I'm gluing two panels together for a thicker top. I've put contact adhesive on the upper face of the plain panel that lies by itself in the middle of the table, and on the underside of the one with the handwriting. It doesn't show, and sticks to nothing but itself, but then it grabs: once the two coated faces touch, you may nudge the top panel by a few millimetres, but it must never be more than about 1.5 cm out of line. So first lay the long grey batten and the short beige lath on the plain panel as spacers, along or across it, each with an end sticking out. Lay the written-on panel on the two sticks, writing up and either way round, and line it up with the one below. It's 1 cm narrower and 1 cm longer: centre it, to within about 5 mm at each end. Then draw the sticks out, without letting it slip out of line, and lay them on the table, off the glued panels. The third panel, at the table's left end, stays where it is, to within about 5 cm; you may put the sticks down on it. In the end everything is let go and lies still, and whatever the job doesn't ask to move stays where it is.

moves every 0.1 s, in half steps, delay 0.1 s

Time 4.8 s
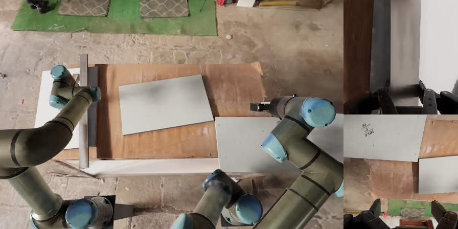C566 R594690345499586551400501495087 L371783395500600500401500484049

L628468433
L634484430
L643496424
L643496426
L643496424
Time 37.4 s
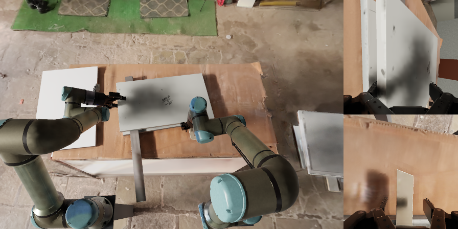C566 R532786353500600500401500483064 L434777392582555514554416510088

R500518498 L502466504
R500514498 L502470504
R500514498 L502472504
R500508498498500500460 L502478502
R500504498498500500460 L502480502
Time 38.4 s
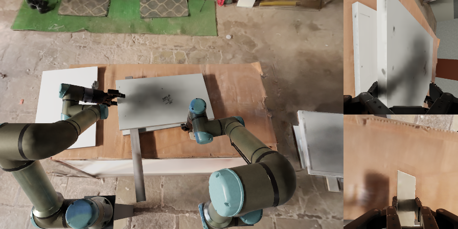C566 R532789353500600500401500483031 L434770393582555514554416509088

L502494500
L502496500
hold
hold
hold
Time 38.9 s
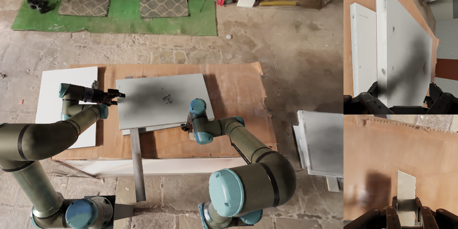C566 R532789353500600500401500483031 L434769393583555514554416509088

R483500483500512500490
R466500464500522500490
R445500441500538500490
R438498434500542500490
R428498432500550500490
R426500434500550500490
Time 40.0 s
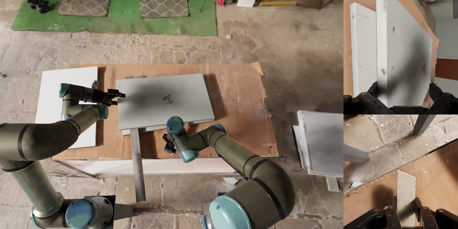C566 R503789329500600500414500551031 L434770393583555514554416509088

R437502476500554500490
R445500485500552500490
R451502489498550500490
R468514494498536500490
R480528495500522500490
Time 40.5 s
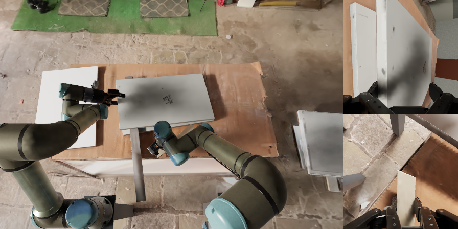C566 R492789326500600500438500579031 L434770393583555514554416509088

R494530500500508500490
R498524498
R502512500
R500506500
hold
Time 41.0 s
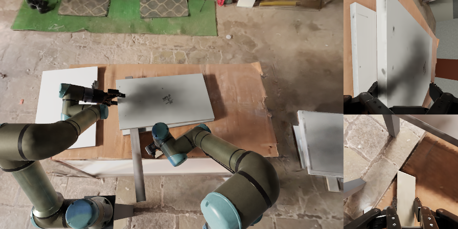C566 R491793325500600500444500583031 L434770393583555514554416509088

hold
hold
R500500500500500500519
R500500500500500500519
R500474500500500500519
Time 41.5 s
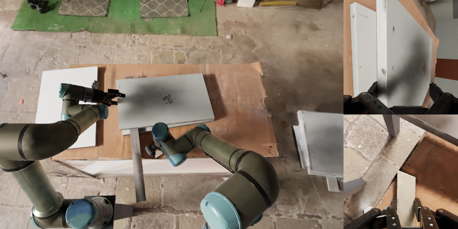C566 R491793325500600500444500583038 L434770393583555514554416509088

R500448500500500500512
R486406507506490498500
R473386512512478497500
R442414525527454490508
R424456532535438486508
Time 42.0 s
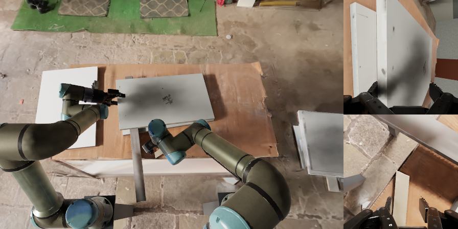C566 R487776327502600506434497575051 L434770393583555514554416509088

R406494537541428482512
R408496537539428482505
R406498537539428482510
R408496539539428484506
R410498537539430484510
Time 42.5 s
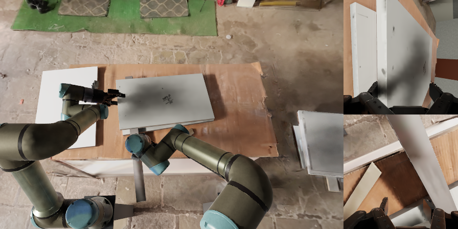C566 R466775335502592538403492525069 L434770393583555514554416509088

R414498535537434484505
R430498526531446488507
R445496521523458491500
R471498510512478495500
R488500505504492496500
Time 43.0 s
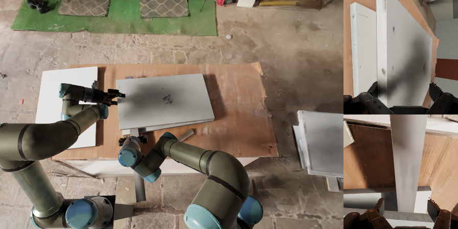C566 R451775341491582556401500484076 L434770393583555514554416509088

hold
hold
hold
hold
R497514510
R497530520
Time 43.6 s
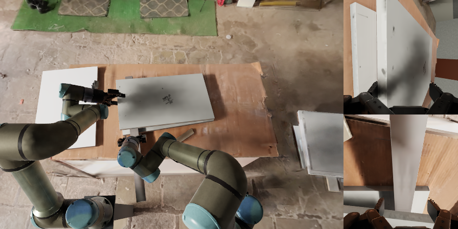C566 R451775341491582556401500484076 L434770393583555514554416509088

R494546530
R494550534
R494546530
R495540526
R495528518
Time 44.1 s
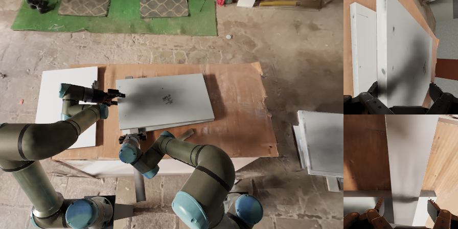C566 R450785348491582556401500484076 L434770393583555514554416509088

R497524516
R500510506500500500460
R500502502500500500460
R500498498500500500460
R498496500502500500460
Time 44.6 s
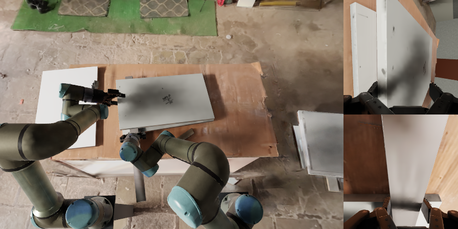C566 R449788350491582556401500484053 L434770393583555514554416509088

R498496500502500502460
R498496500502500502460
R500500500500500500460
hold
hold
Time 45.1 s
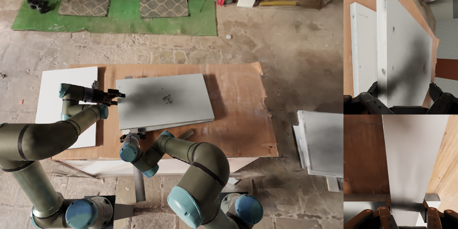C566 R449788350491582557401500485049 L434770393583555514554416509088

hold
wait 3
R476494495
R454490491500498500490
R423492486500494500490
R413500485500492500490
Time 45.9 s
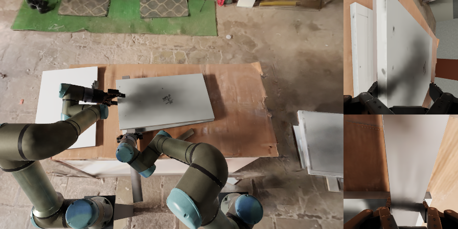C566 R442786348490582557401500483049 L434770393583555514554416509088

R401502482500490500490
R403502484498490500490
R411504485498492500490
R417506485498492500490
R449522489
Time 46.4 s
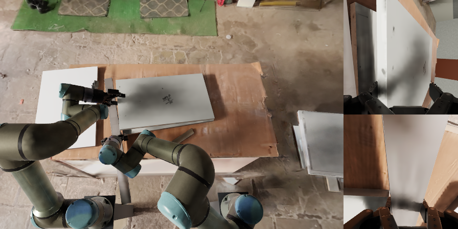C566 R423787345486582556403500477049 L434770393583555514554416509088

R474534497
R496536500
R498526500
R500512500
R500506500
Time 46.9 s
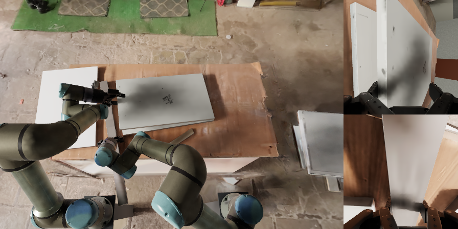C566 R418792344485582555403500475049 L434770393583555514554416509088

hold
hold
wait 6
R500500500500500500523 L498504500
R500500500500500500523 L498508500
R503482482500500500523 L498518500500500504500
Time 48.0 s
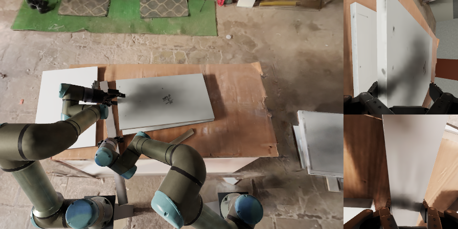C566 R418792344486582555403500475056 L434770393583555514554416509088

R506464464500500500515 L500524500500500508500
R533438448 L500532498497500510500
R555426447 L500534498497500510500
R600428474498500500500 L500536498497500510500
R624438501494500500500 L500536498499500510500
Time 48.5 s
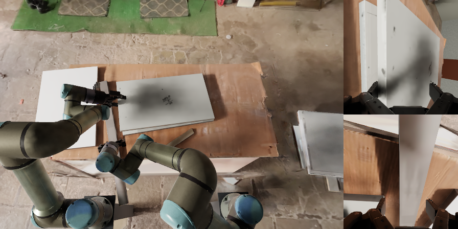C566 R427781335486582555403500475072 L433777393579560513559420510088

R640440532480502497500 L502530498500500508500
R634436540470504494500 L502524500500500506500
R629430548462506492507 L502516500
R631430548460506492508 L502514500500500504500
R629428550458506492510 L500510500
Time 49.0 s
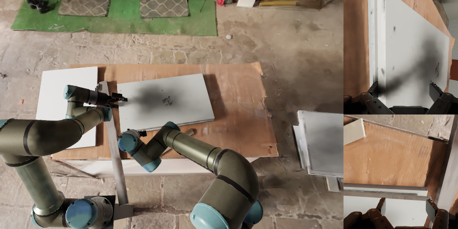C566 R458767344492593535402499478079 L434782393576564513563423511088

R627426551458506492500 L498510498
R621428549460506492507 L496510498
R616432545462506492500 L494510498
R592446535470504494505 L494510500
R572458528478502495500 L492506500
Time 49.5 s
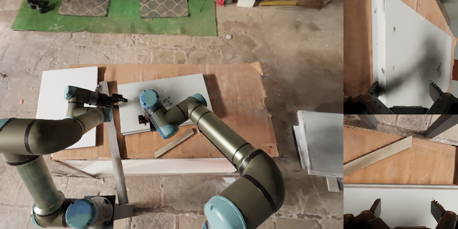C566 R485752354499600505401500483086 L433784392575565513564424511088

R537478514490500497500 L488502497
R516486507 L482498497
R500496500 L480486497
L480472497
L480444497
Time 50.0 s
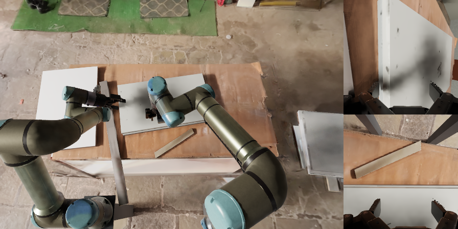C566 R489750356500600500401500483087 L430783392575564513564424511088

L480426497
L482408499
L484406499
L488420499
L490442499
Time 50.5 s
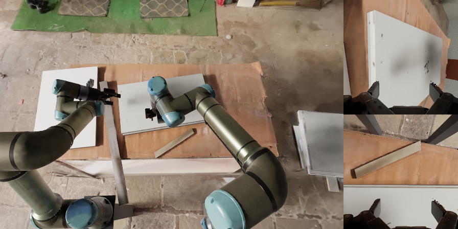C566 R489750356500600500401500483087 L426764391575564513564424511088

L494472500
L496488500
hold
hold
hold
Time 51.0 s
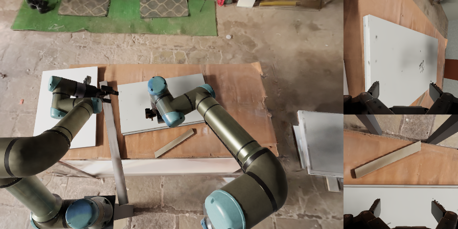C566 R489750356500600500401500483087 L425760391575564513564424511088

hold
hold
hold
hold
hold
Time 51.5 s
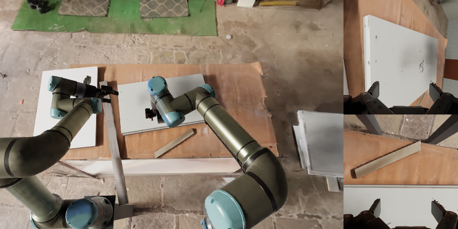C566 R489750356500600500401500483087 L425760391575564513564424511088

hold
hold
hold
hold
hold
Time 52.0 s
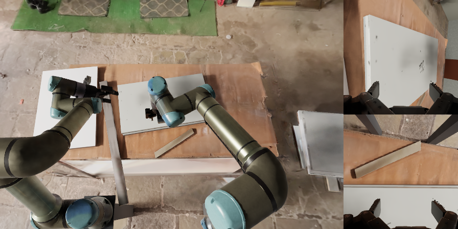C566 R489750356500600500401500483087 L425760391575565513564424511088

done
